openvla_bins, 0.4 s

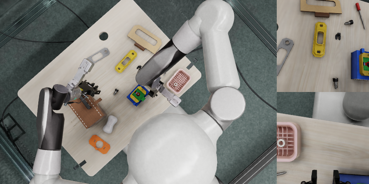R 96 -3 1333, 22 24 95, -63 77 -5, 28. L -203 -25 1235, 40 -18 90, 79 57 -23, 14. Camera 1421, 0 -6 -100

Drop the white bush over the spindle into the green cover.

160 111 133 146 107 126 98 128 128 128 128 128 128 50
